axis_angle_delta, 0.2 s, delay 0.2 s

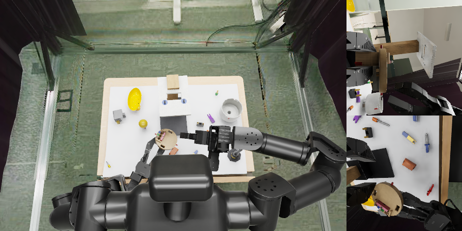R 309 -62 195, 30 43 -85, 0 89 45, 47. L 301 66 153, 87 -47 16, -46 -88 -12, 28. Camera 3 16 1334, 34 -1 -94, -2 -100 1

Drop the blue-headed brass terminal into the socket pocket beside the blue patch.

right position: 0.0 -2.4 -2.6; rotation: -0.20 0.73 -0.65 17.3; gripper: 4.7
left position: 0.0 0.0 0.0; rotation: 0.79 0.56 0.25 0.1; gripper: 1.4
